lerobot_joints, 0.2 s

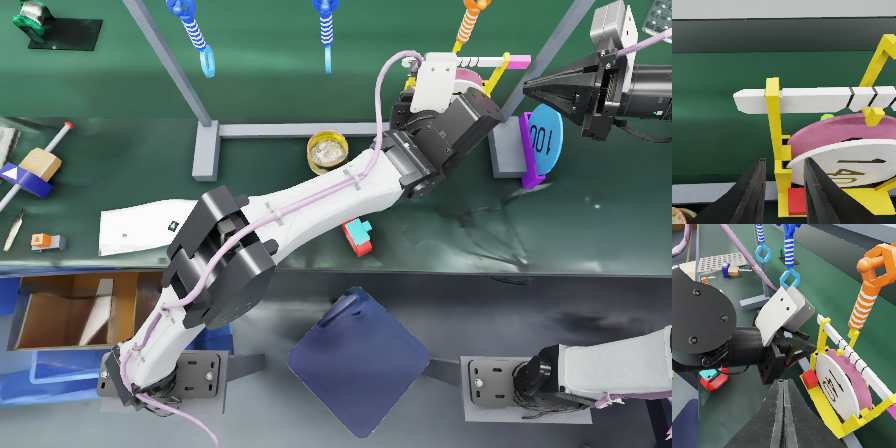R joints -13 98 91 -67 -68 -70, 371 -238 299, 32 87 -37, 93 -36 -4, 0. L joints -55 137 115 -15 -48 -29, 454 -117 176, 92 -1 -39, -1 -100 0, 24. Camera 55 3 715, 30 2 -95, 2 -100 -2
{"right_j1.pos": -13.5, "right_j2.pos": 97.5, "right_j3.pos": 91.4, "right_j4.pos": -67.3, "right_j5.pos": -67.7, "right_j6.pos": -69.6, "right_grip.pos": 0, "left_j1.pos": -55.1, "left_j2.pos": 136.7, "left_j3.pos": 115.3, "left_j4.pos": -15.3, "left_j5.pos": -48.4, "left_j6.pos": -29.1, "left_grip.pos": 27}

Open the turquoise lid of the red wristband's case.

{"right_j1.pos": -6.6, "right_j2.pos": 95.0, "right_j3.pos": 76.2, "right_j4.pos": -62.8, "right_j5.pos": -72.9, "right_j6.pos": -80.8, "right_grip.pos": 0, "left_j1.pos": -55.9, "left_j2.pos": 126.3, "left_j3.pos": 106.4, "left_j4.pos": -23.0, "left_j5.pos": -50.1, "left_j6.pos": -40.4, "left_grip.pos": 34}
